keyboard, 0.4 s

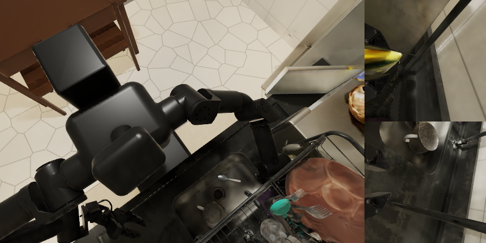R -190 1008 -197, 64 67 -38, -51 0 -86, 36. L 590 1053 -3, 81 58 -6, -46 58 -68, 40. Camera 1181, 0 95 31, 100 0 0

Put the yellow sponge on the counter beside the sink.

L> a25 r24 s33 k11 e1 l1 x7
